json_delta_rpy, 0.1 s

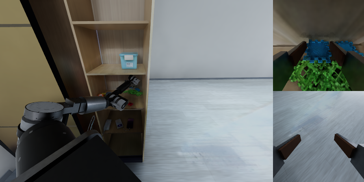R 703 -486 -210, 75 -1 -66, -2 -100 0, 74. L 906 792 50, 51 47 -72, 65 -76 -3, 49. Base. Head 40 29. Camera 113 35 584, 67 57 -48, 64 -77 -1

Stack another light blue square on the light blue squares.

{"left": {"position": {"x": -16.9, "y": -4.9, "z": 3.0}, "grip": 0.39}}
